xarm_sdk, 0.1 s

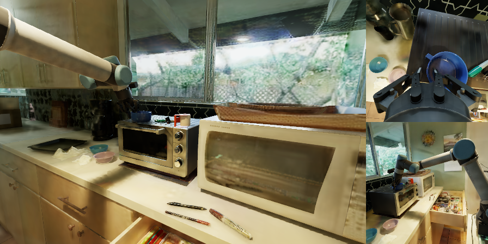R 773 128 281, 43 -3 -90, 14 -99 9, 32. Camera 119 -543 394, 86 48 -16, 48 -87 2
arm.set_servo_cartesian([773.3, 127.8, 281.0, 174.0, -24.7, 10.7])
arm.set_gripper_position(322)

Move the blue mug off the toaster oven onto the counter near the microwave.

arm.set_servo_cartesian([773.5, 126.5, 279.2, 174.0, -24.7, 10.6])
arm.set_gripper_position(2)
